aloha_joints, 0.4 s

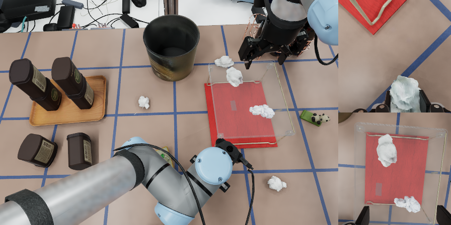R joints 90 -83 85 -93 -93 -5, 550 -244 311, -1 -4 -100, 8 -100 4, 88. L joints -135 -111 -116 -35 91 0, 299 -106 43, 8 -8 -99, -71 -71 0, 39. Camera 183 1 804, 42 3 -91, -1 -100 -4
[-2.352, -1.929, -2.033, -0.616, 1.583, -0.003, 0.45, 1.579, -1.442, 1.487, -1.628, -1.622, -0.080, 1.00]

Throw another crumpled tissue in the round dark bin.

[-2.213, -1.687, -1.948, -0.818, 1.558, -0.164, 0.00, 1.579, -1.442, 1.487, -1.628, -1.622, -0.080, 1.00]
